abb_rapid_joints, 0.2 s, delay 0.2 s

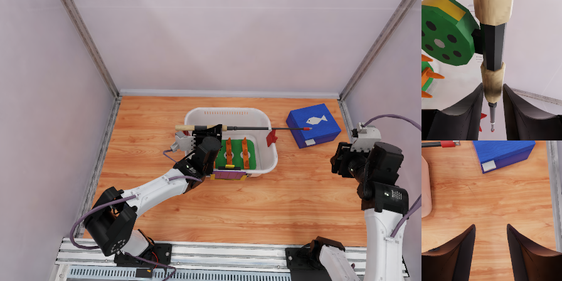R joints -14 53 63 -45 -9 -7, 267 -347 260, 81 -4 -58, -4 -100 0, 39. L joints -44 88 56 11 -39 -103, 396 46 228, 96 -3 -28, 28 -3 96, 23. Camera -89 48 970, 51 3 -86, 3 -100 -1
T_ROB_R: MoveAbsJ [-14.2,52.7,62.8,-45.5,-9.3,-6.6], vmax, fine, tool0;
T_ROB_R: g_MoveTo 39.3;
T_ROB_L: MoveAbsJ [-43.6,88.0,56.1,10.8,-39.5,-102.7], vmax, fine, tool0;
T_ROB_L: g_MoveTo 23.5;

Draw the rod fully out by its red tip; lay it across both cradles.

T_ROB_R: g_MoveTo 39.7;
T_ROB_L: MoveAbsJ [-43.5,89.2,52.8,14.2,-39.4,-102.7], vmax, fine, tool0;
T_ROB_L: g_MoveTo 0.0;
